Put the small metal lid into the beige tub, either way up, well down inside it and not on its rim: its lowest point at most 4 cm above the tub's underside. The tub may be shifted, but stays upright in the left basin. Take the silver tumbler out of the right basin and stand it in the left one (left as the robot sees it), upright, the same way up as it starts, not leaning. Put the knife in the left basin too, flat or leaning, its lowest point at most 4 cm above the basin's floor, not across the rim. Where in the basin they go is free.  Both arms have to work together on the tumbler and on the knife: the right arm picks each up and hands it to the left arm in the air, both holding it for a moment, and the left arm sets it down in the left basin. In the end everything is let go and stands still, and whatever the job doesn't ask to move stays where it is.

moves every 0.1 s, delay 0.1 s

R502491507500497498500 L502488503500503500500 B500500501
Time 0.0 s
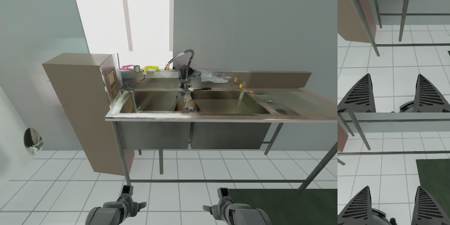C531 R565714349500585552600498503119e556611234 L452714355505584554600496498119e439610233 E500530

R503481514500493496500 L504477507500507500500
R507465526500488493495 L505460512500512500493
R510456533500485490495 L506447516501515500494
R513451539501484489494 L506441519501516501493
R514450539501484489500 L505442518501516501500
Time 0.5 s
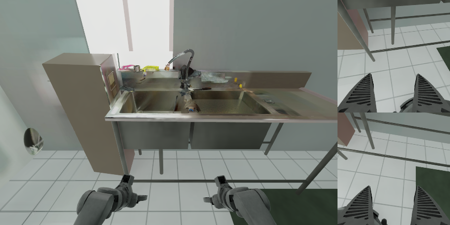C531 R565701358499586551597489521113e565612241 L456697359515584552598495480112e429608238 E500530

R516449539501484489494 L504441519501516501493
R517449540501484489500 L504441519501516501495
R518448540502484489495 L504440520501516501493
R516447540502484489500 L503440520501515501495
R515447540501484489494 L495440522502514504493
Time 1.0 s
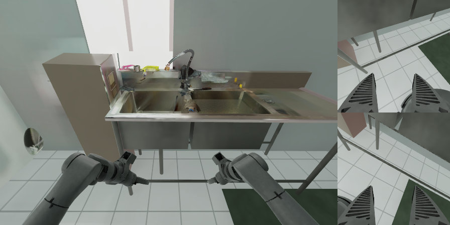C531 R569679374498586550583473549104e586607260 L463669367531583546588493452100e408595255 E500530

R517446541501485489500 L496434522501516503495e456427548
R519443540501486488495e527468542 L490431528503516504493e468429543
R519441538502486488500e527464538 L495434528503515502495
R515441535502485490494 L500434527503515501493
R516439534502484490500 L501433527503514500495
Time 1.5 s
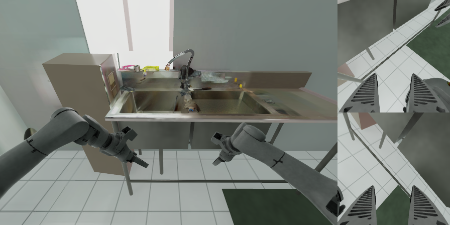C531 R574655389498587549559461571094e601591279 L467642373542584533570494429088e392564275 E500530

R516438532502484490495 L500430529504514501493
R516436533503485490500 L501430529504514501500e500442525
R516436533503485490494 L503427530505515500494e504447523
R514437532502484490500 L502424532506515499500
R513438531502484490494 L506428527504515499493
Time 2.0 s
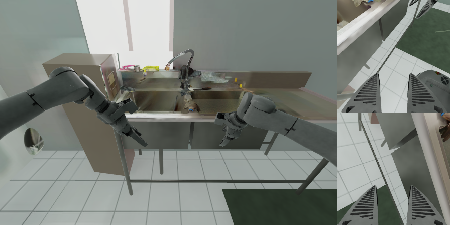C531 R579632401498588548531455583085e612572291 L470616380549585522550494413078e391540288 E500530

R512438531502484490500 L508431524503515500495
R510448526502486492500e506461514 L508439521503513500495
R508456521502489493500e505464511 L508449517503511499500e517458514
R507467515503495496500 L505470511503506499500e509467505
R503484507 L501476510504501499500
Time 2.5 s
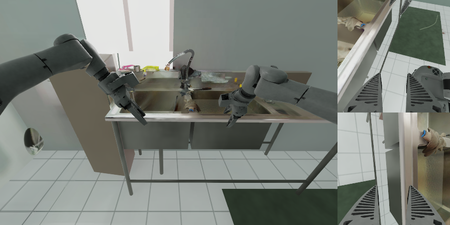C531 R585606413499587549500451587079e615554299 L474589389554584510526495404068e399521299 E500530

R501498500 L499491504
Re503494500 L499498501
Re503494500
R501495502
hold
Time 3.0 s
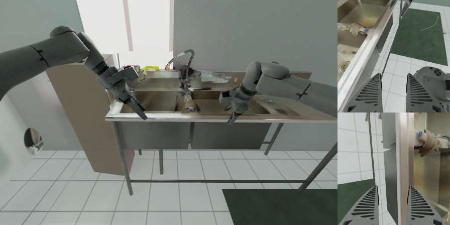C531 R585604414500587550499450587079e615551300 L474585390554583512526497403068e400517299 E500530

hold
hold
B504498501
B509495503
B513492504
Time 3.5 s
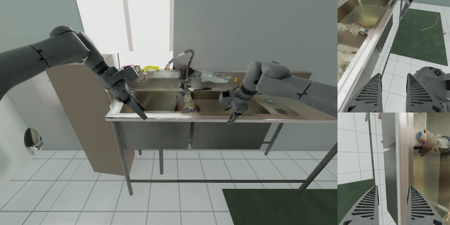C531 R585604414499587550499450587079e615551300 L473585391554583512526497403068e400517299 E500530

B516490504
B518488504
B518487504
B519487504
B519487504
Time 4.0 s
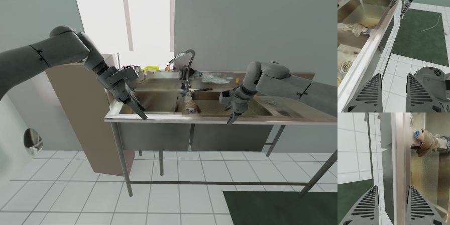C530 R584602415499587550499450587079e614549301 L473583392554583512526497403068e399515300 E500530

B519487505
B519487505
B519487505
B519487504
B519487504
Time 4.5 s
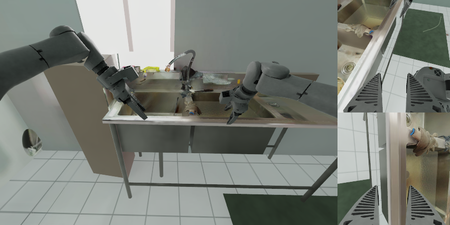C531 R585603412500587550500450587079e614550297 L474584390554583511524497403068e399516299 E500530

B519487504
B519487504
B519487504
B519487504
B519487505
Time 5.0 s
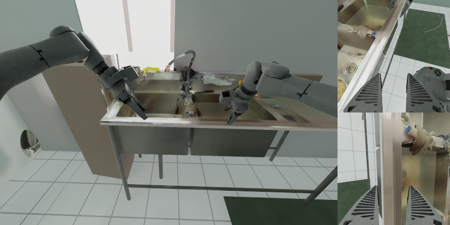C531 R587602408500587550500450587079e616550293 L475584386554583511525497403068e401516295 E500530

B519487505
B519487504
B519487504
B518487504
B518487504
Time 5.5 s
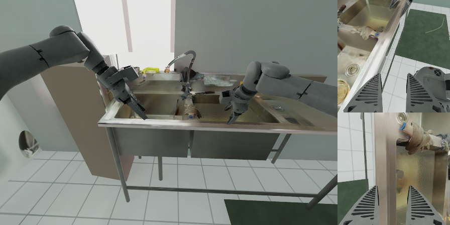C530 R589606413499587550499450587079e619553298 L478587389554583512526497403068e404519297 E500530

B518487505
B519487505
B519487504
B519487504
B519487504
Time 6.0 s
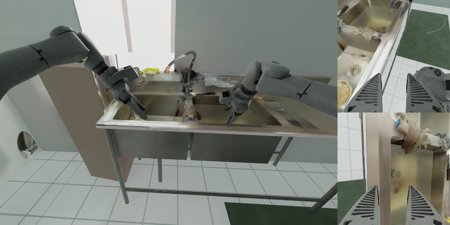C531 R582605412499587550499450587079e612552298 L471586389554583512526497403068e397518297 E500530

B519487504
B519487504
B519487505
B519487505
B519487505
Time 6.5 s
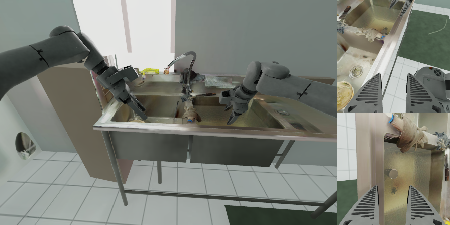C530 R585602414500587550500450587079e614549300 L473583391554583511525497403068e399516300 E500530

B519487504
B519487504
B519487504
B518487504
B518487504
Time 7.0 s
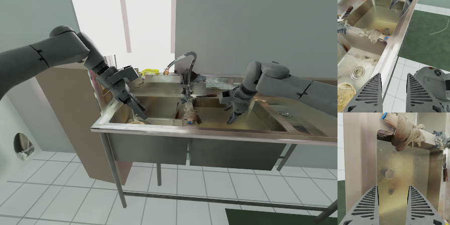C530 R589606415501587550501450587079e617553300 L477587394554583511523497403068e401519304 E500530

B518487505
B519487505
B519487504
B519487504
B519487504
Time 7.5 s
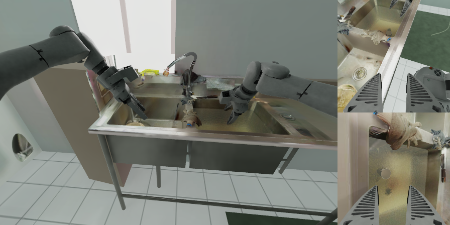C531 R584604413500587550500450587079e613551298 L473585391554583511525497403068e398517299 E500530

B519486504
B519486504
B519486504
B519487504
B519487505
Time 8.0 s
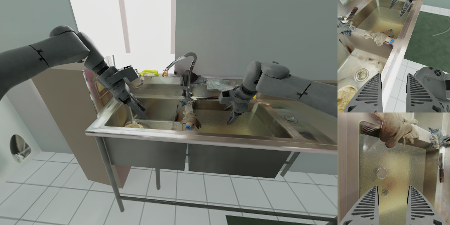C530 R585605412500587550500450587079e614552297 L473586389554583511525497403068e399518298 E500530

B518487505
B518487505
B518487504
B519487504
B519487504
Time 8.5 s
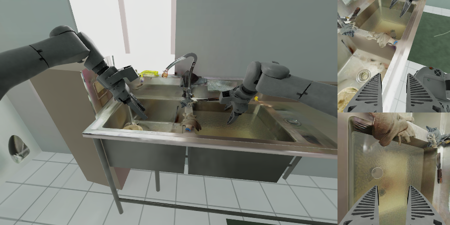C530 R586602412500587550500450587079e615550297 L474584390554583511525497403068e400516299 E500530

B519487504
B519487504
B519487504
B519487505
B518487505
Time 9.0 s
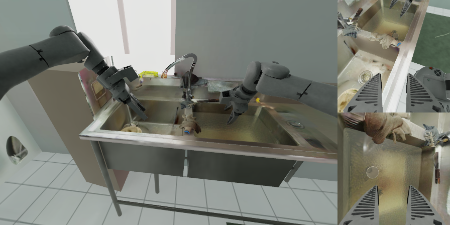C530 R584603414500587550500450587079e614550299 L473584391554583511525497403068e398516300 E500530

B518487505
B518487504
B518487504
B519487504
B519486504
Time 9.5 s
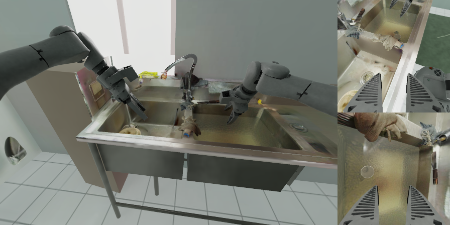C530 R585603412500587550500450587079e614550298 L473584390554583511525497403068e398516299 E500530

B519486504
B519486504
B519487504
B519487504
B519487504
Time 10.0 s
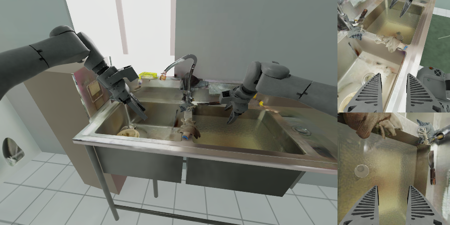C530 R587603414500587550501450587079e616550299 L475584392554583511524497403068e400516301 E500530

B518487505
B518487505
B518487505
B519487504
B519487504
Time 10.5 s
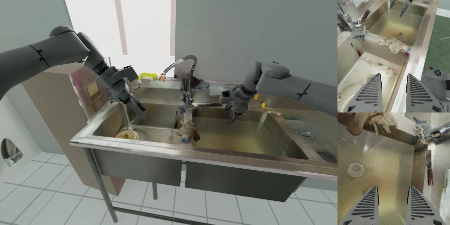C530 R584602415500587550500450587079e614549300 L472583392554583511525497403068e398515301 E500530

B519487504
B519487504
B518487504
B518486504
B518486505
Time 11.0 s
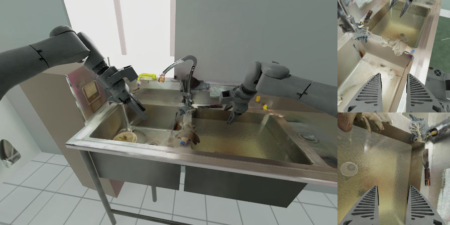C530 R586603413500587550500450587079e615550299 L474584391554583511525497403068e399517300 E500530

B519486505
B519487504
B519487504
B519487504
B518487504
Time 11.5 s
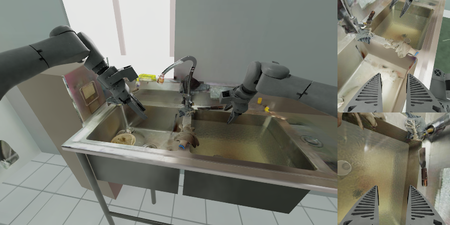C530 R583605415500587550500450587079e612552301 L471586393554583511525497403068e397518301 E500530

B518487505
B518487505
B519487504
B519487504
B519486504
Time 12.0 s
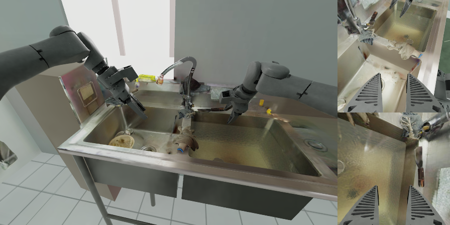C530 R586603413500587550500450587079e614550298 L474584390554583511524497403068e399516299 E500530

B519486504
B518486505
B518487505
B518487504
B518487504
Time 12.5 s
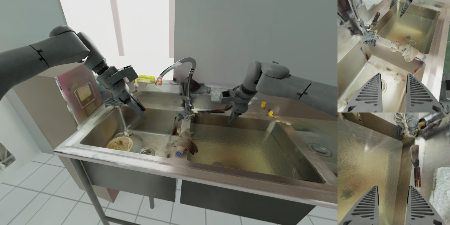C530 R587600412500587550500450587079e617547297 L475581389554583512525497403068e401513298 E500530

B519487504
B519487504
B519487504
B519486505
B514489503
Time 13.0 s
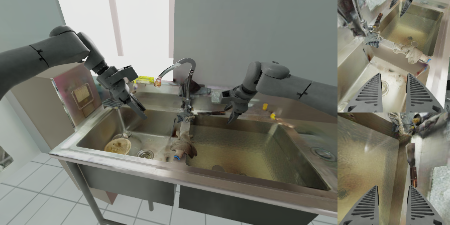C530 R584603413500587550500450587079e613550298 L472584391554583511524497403068e397516300 E500530

B510492502
B506494501
B503496501
hold
hold
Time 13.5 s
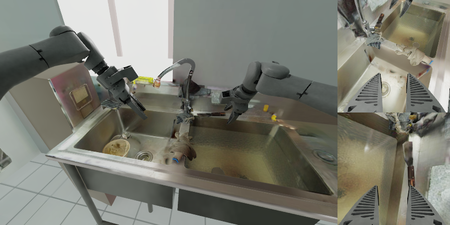C531 R585599412500587550501450587079e612546297 L473580390554583511524497403068e398512300 E500530

hold
R498503502499499501500e498499502
R493512509498499501500e493496508
R487521517497498502500e485493516
R484520526497498502500e479488521
R488514532e476483524
R494501538502500500500e475480523
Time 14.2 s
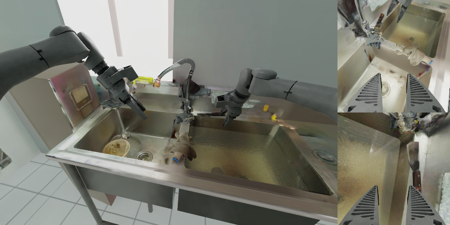C531 R581610418498589545500455590079e607543303 L473580390554583511524497403068e398512300 E500530

R501489540505501499500e477479519
R505483535506502498500e481481515
R503483524504501499500e487487509
R499489512e493494505
R498496504
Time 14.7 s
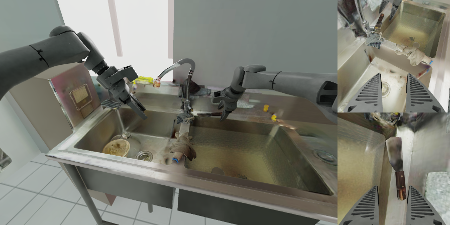C531 R583608432500587549502451587079e599536310 L473580390554583511524497403068e398512300 E500530

hold
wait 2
R499503502
R500506504
R500511505500501500500
R499513506
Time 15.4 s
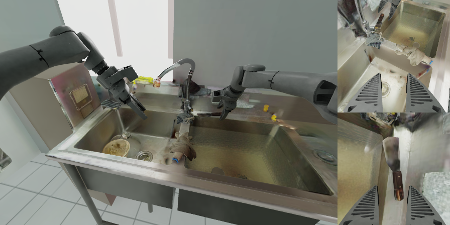C531 R583608434501587550502450587079e597536311 L473580390554583511524497403068e398512300 E500530

R498514506
R498514507
R498514507
R497514506
R497509502500500500495
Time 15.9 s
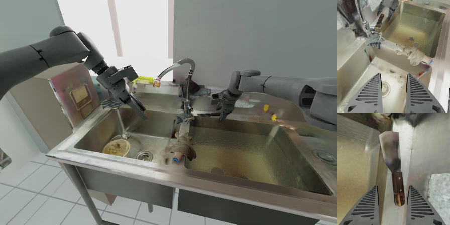C531 R584614438501587550502450587079e592539313 L473580390554583511524497403068e398512300 E500530

R497505499500500500495
R499500494500500500474
R501496490500500500477
R502495488500500500460
R502494489500501500462
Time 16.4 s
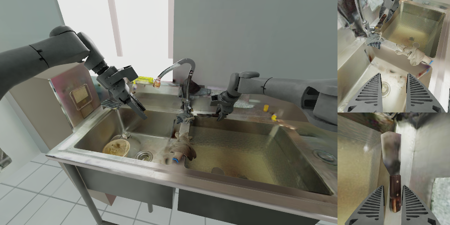C531 R582615436501586550501450586041e594540312 L473580390554583511524497403068e398512300 E500530

R502497493500501500477
R502498497500500500477
R502498499500500500477
R501496499
R499484486
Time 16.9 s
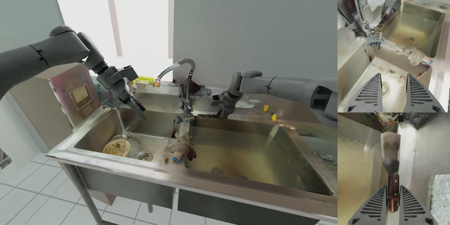C531 R583613434501586550502450586033e599538310 L473580390554583511524497403068e398512300 E500530

R499474473
R498466462
R496465455
R496469459
R497474466
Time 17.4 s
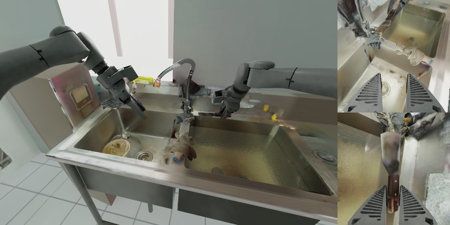C531 R579600417501587550501450587033e610531302 L473580390554583511524497403068e398512300 E500530

R499485481
R501494494
R502499499
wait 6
R492499501e497499503
R468496504500497502490e489496511
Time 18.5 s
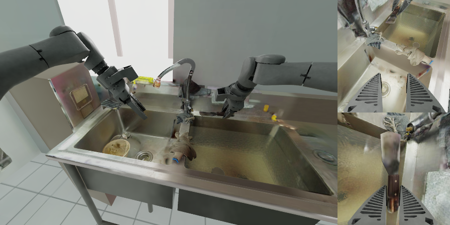C531 R579595411501586550502450586033e613528299 L473580390554583511524497403068e398512300 E500530

R435493505501494503490e477492521
R410490504502492503490e466488528
R391490496501489502490e455485532
R383492486501488501490e447484531
R383495475501489500490e442484527
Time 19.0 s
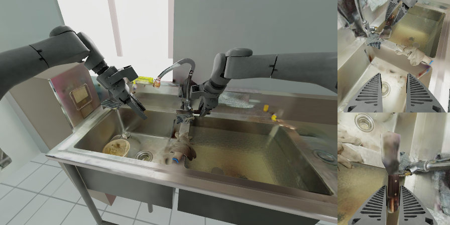C531 R539599410490586550492449586033e601529311 L473587388554583512526497403068e399519296 E500530

R392499465500489498490e440484522
R405502460500489497490e442486515
R424504461500491497490e449488509
R445504467500493497490e460491505
R468502480500496497490e474495502
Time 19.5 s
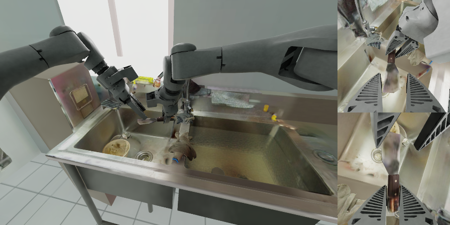C531 R493600392484587547476450583033e575523319 L473587388554583512526497403068e399519296 E500530

R487501492e488498501
R496500498
hold
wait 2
L506509501e502501502
L517529504e506504507
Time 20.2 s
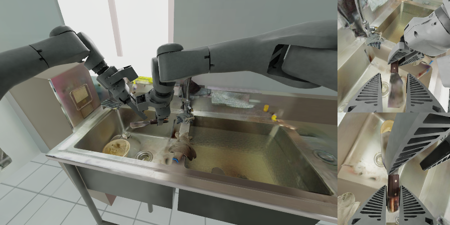C531 R488600389485587547473451583033e569522320 L473587389554583512526497404068e399519297 E500530

L526543504e508507510
L523535502e507507508
L513516500e503504504
L505504500
L502501500
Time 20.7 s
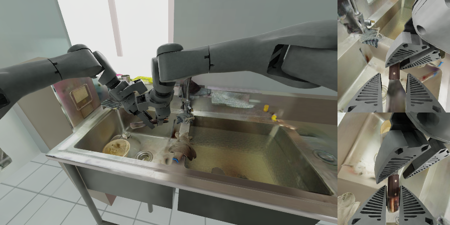C531 R488600389485587547473451583033e569522320 L480601390554583512526497404068e402521300 E500530

hold
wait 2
L501501499500500499460
L501500499500500499460
R499501498 L498500503501499500460
R499501498 L498499503501499501460
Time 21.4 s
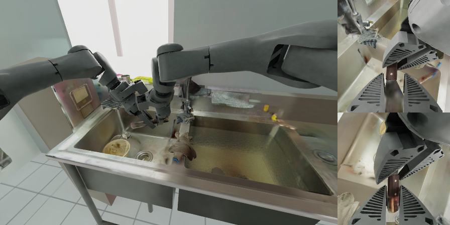C531 R488600390485587548474450583033e569522320 L481601389555583511525496403052e402521300 E500530

R499501498 L498499503501499501460
R499501498 L498499503
R499501498 L498499503
R499500498 L498499503
R499500498 L498499503
R499501498 L498499503
R499500498 L498499503
R499500498 L498499503
R499501498 L497499503
R499501498 L497499503501500500520
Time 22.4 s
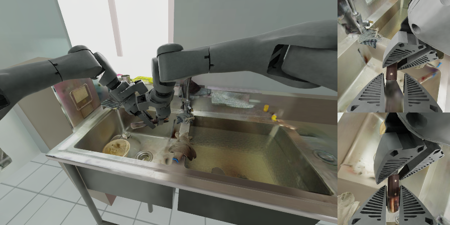C531 R488600389485587547474450583033e569522320 L481601389555583511526496403052e402521300 E500530

R499500498 L498499503501500500520
R499500498 L498499503501499500518
L498500502
hold
hold
